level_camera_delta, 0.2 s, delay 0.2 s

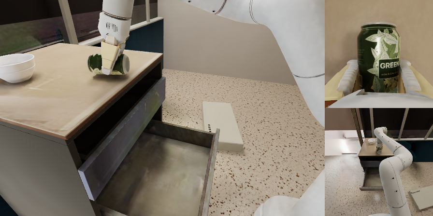R -172 207 564, -28 96 3, 9 0 100, 67. Camera 242, 0 55 84, 100 0 0

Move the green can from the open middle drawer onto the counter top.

R500500502500500501459
